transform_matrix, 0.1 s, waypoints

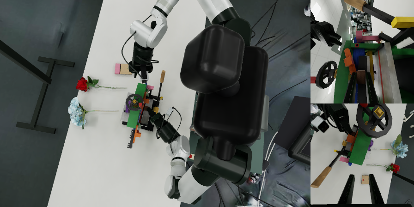R 353 -110 281, 8 41 -91, 93 30 22, 30. L 273 39 168, 78 -62 1, 1 -1 -100, 18. Camera 198 234 1250, 5 -22 -97, -98 -22 0
right matrix: -0.366 0.927 0.079 0.353 0.858 0.304 0.415 -0.110 0.361 0.220 -0.906 0.281; gripper: 0.030
left matrix: -0.622 0.006 0.783 0.273 -0.783 -0.014 -0.622 0.039 0.007 -1.000 0.013 0.168; gripper: 0.018

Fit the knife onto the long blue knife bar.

right matrix: -0.366 0.927 0.076 0.354 0.857 0.304 0.416 -0.110 0.363 0.218 -0.906 0.282; gripper: 0.032
left matrix: -0.619 0.008 0.785 0.279 -0.785 -0.014 -0.619 0.039 0.006 -1.000 0.015 0.168; gripper: 0.000
